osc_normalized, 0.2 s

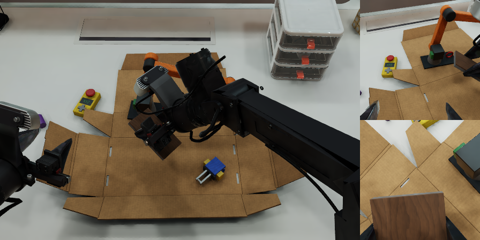R 415 54 102, 24 67 -70, 78 -57 -28, 60. L 330 210 191, 86 -33 -40, -35 -94 3, 63. Camera 11 -7 698, 58 0 -82, 0 -100 0

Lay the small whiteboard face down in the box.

[0.010, 0.038, -0.112, -0.276, -0.098, 0.351, -0.06, 0.000, -0.006, -0.001, -0.018, 0.003, 0.002, -0.42]
